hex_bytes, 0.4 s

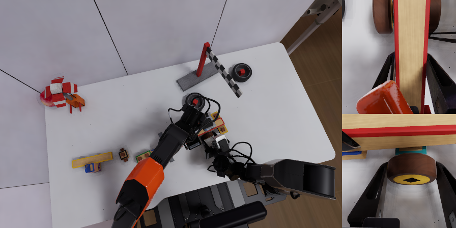R 152 793 131, -39 48 78, 90 6 42, 51. L 92 755 134, 36 92 17, 41 1 -91, 31. Camera 823, 0 96 28, 100 0 0

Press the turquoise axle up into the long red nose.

800800800800800800A0B7F77E283980E7B97D2FFF
